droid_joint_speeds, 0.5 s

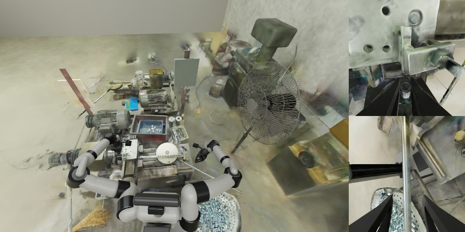R joints -59 58 -66 -83 34 38 -84, 372 -251 188, -37 58 -73, 68 -36 -63, 41. L joints 24 125 38 -116 35 22 -84, 395 369 250, -26 -2 -96, -95 -15 26, 14. Camera -114 -61 1286, 66 0 -75, 2 -100 2

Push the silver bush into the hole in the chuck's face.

[0.00, 0.00, 0.00, 0.00, 0.00, 0.00, 0.00, 0.53, 0.01, 0.00, -0.04, 0.01, 0.01, -0.03, 0.04, 1.00]
